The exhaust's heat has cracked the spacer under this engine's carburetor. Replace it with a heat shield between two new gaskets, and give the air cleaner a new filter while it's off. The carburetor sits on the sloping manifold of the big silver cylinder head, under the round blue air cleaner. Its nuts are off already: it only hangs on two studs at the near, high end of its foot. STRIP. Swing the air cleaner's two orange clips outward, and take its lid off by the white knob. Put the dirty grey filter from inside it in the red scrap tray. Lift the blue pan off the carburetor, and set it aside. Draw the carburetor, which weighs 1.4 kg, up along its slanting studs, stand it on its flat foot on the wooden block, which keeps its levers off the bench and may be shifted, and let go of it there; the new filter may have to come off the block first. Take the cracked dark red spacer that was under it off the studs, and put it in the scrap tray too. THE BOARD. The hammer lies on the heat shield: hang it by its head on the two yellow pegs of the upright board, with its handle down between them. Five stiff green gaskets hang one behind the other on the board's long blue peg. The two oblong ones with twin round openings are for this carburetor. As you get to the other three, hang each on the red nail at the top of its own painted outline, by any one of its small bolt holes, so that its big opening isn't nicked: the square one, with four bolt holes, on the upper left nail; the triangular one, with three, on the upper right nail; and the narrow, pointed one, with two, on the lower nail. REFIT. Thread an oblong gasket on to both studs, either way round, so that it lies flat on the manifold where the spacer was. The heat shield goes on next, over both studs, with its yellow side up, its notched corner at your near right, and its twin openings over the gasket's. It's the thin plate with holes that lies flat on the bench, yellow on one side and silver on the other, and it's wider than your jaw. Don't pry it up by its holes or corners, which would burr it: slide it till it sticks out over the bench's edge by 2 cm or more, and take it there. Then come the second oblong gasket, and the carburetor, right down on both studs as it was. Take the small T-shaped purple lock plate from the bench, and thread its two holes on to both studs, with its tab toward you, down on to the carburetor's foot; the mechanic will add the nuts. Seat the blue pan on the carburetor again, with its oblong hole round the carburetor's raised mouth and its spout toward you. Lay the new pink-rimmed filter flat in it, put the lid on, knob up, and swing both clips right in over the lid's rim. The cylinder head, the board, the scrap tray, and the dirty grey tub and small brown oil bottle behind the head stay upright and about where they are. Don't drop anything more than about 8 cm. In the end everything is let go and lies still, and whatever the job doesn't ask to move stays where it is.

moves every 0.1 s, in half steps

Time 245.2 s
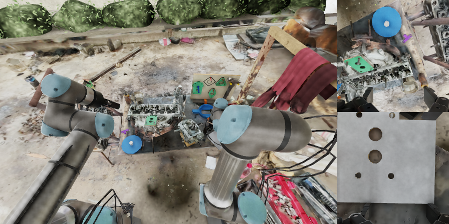C550 R575733390500600500417500445088 L426638376519585550406501535082

R501500488502490500500
R501500488502490500500
R501500490500492500500
R501500490500492500500
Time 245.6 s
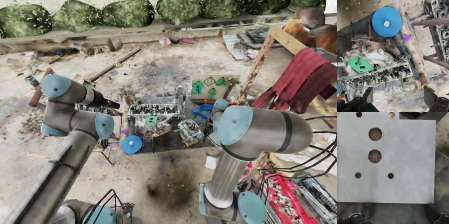C550 R575733389500600500419500442088 L426638376519585550406501535082

R501500490500492500500
R503500490500492500500
R503500492500492500500
R503500494
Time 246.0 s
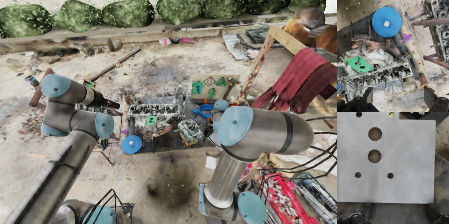C550 R575733388500600500421500439088 L426638376519585550406501535082

R503500494
R503500494500496500500
R501500492500494500500
R501500492500494500500
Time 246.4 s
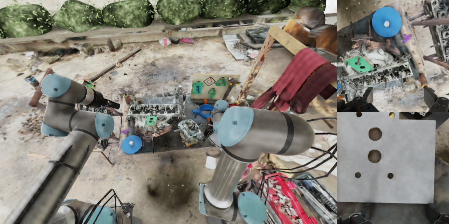C550 R575733387500600500422500437088 L426638376519585550406501535082

R501500492500494500500
R503500492500494500500
R503500494
hold
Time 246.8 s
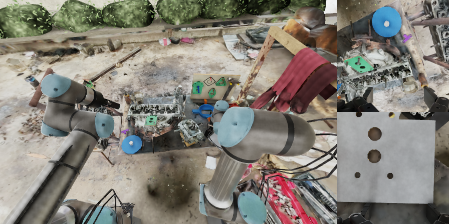C550 R575733386500600500424500435088 L426638376519585550406501535082

hold
hold
hold
hold
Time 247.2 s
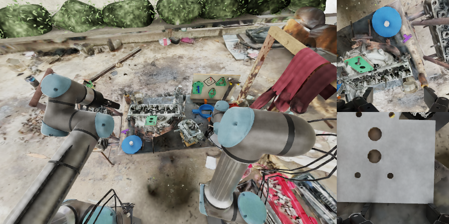C550 R575733386500600500424500435088 L426638376519585550406501535082

hold
R500494502500500500492
R500490504500500500492
R502478504500500500470
R505468507500500500470
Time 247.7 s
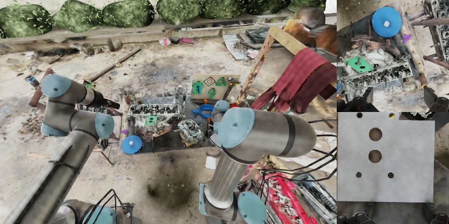C550 R576732386500600500424500435080 L426638376519585550406501535082

R507464507500500500460
R511458507500500500461
R510468505500500500477
R506476503500500500483
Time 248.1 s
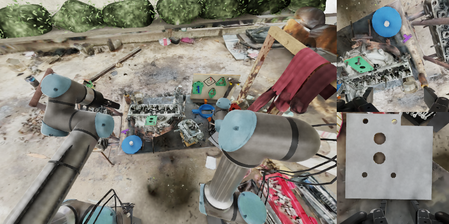C550 R577728386500600500424500435041 L426638376519585550406501535082

R504486502
R502492502
R500496502
R500496502
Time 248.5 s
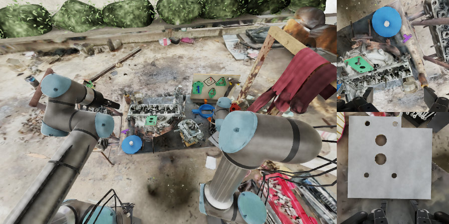C550 R577727386500600500424500435041 L426638376519585550406501535082

hold
R502498500500502500500
R507498495500510502500
R515498485499524506500
R525496474497540510500
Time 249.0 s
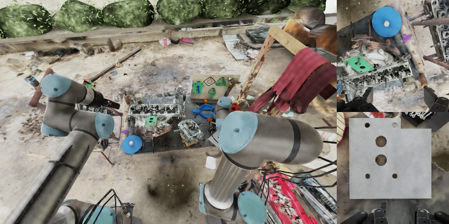C550 R578726386499600500422499438041 L426638376519585550406501535082

R534496459495556514500
R541494448492572517500
R546492438490588519500
R549488430488600523500
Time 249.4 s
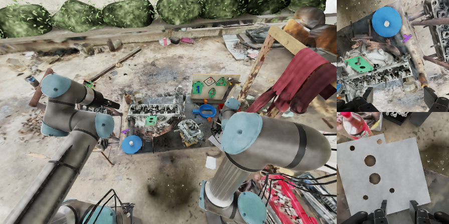C550 R583725381493600498408493462041 L426638376519585550406501535082

R549486424486612525500
R548484418483622529500
R546484416481630530500
R540482415479636532500
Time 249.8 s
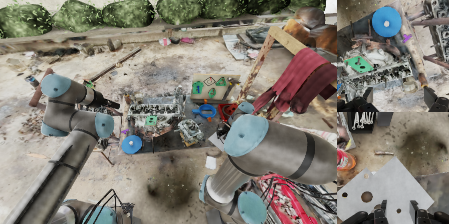C550 R589723372481598499402481511041 L426638376519585550406501535082

R536482419477638534500
R530480422474640536500
R523480428472638538500
R518480433472636538500
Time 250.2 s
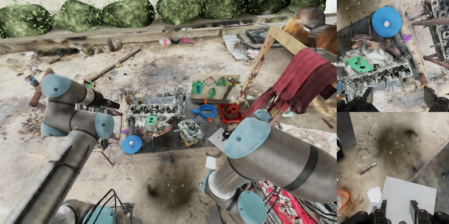C550 R593720363467594504428472564041 L426638376519585550406501535082

R514480441470632539500
R511480449472624539500
R508482457472616538500
R505484464474606536500
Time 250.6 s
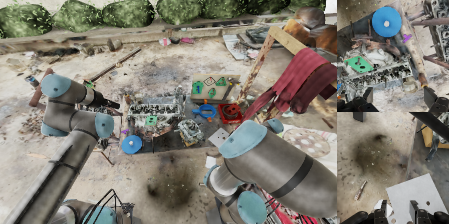C550 R595717356457589514475474593041 L426638376519585550406501535082

R505486470477592532500
R502488476481578528500
R502490482486562525500
R501494488490546519500
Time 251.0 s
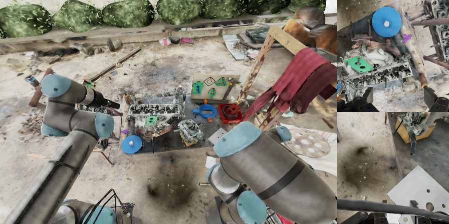C550 R596716353453586522511481598041 L426638376519585550406501535082

R499498492493530513500
R498500496495518508500
R498502498498510504500
hold
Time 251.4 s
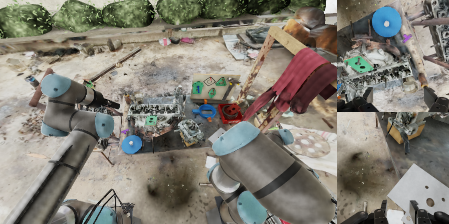C550 R596715353452584525521484596041 L426638376519585550406501535082

hold
hold
hold
R498504498498508504500
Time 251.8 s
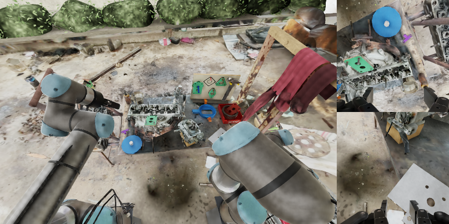C550 R595715353452584525523484596041 L426638376519585550406501535082

R498506496493516509500
R499510494489530515500
R499516492482542522500
R499520492477554530500
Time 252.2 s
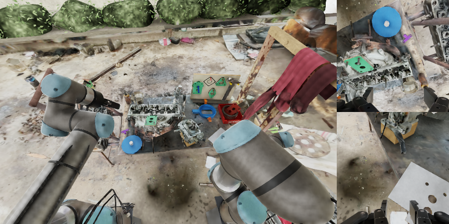C550 R595717352450582527534490594041 L426638376519585550406501535082

R499524490472566538500
R497524490468576543500
R497526490463584549500
R497526490459590554500
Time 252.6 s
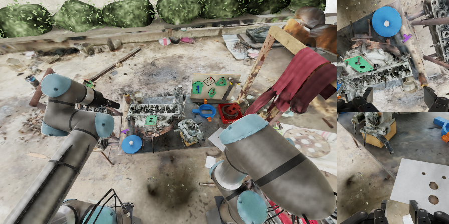C550 R595720351446577533560509579041 L426638376519585550406501535082

R497524492456594558500
R497522494454596562500
R496520496453598566500
R496518498453598570500
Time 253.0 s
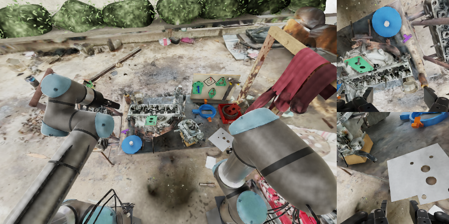C550 R595722350443571540579535551041 L426638376519585550406501535082

R498514500455596572500
R498512502455592572500
R500508504457588572500
R502506504459582570500
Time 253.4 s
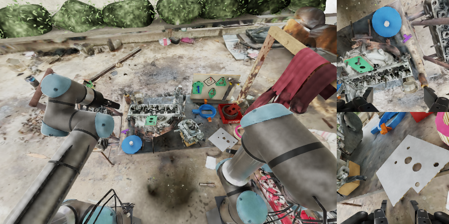C550 R595724350441561553574567504041 L426638376519585550406501535082

R503504506463576569500
R503502506468570563500
R503500506472562558500
R503500506475552550500
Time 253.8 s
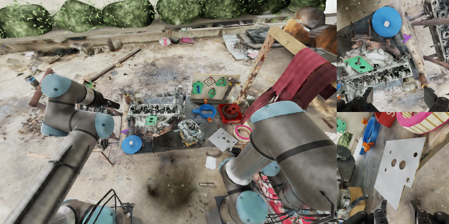C550 R595725351443554562550583474041 L426638376519585550406501535082

R504500504480540540500
R504500502487528529500
R502500502492518519500
R502500500495510510500
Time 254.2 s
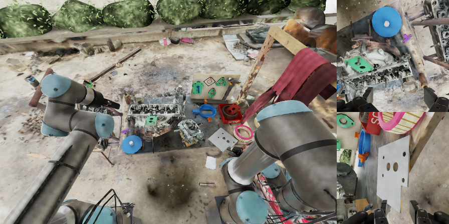C550 R596725351445550566534586463041 L426638376519585550406501535082

R500500500497504506500
hold
hold
hold
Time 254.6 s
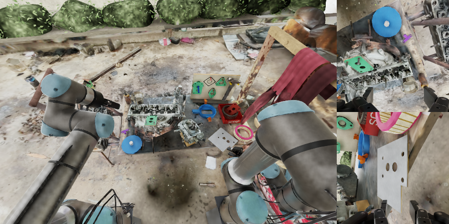C550 R596725351445550567532587462041 L426638376519585550406501535082

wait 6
R493504507
R489510515
R482516522
R475520528
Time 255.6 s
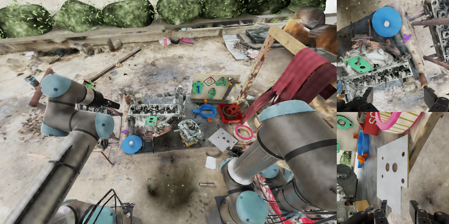C550 R595726353445550566533587462041 L426638376519585550406501535082

R475522530
R473522532
R473522532
R478518524
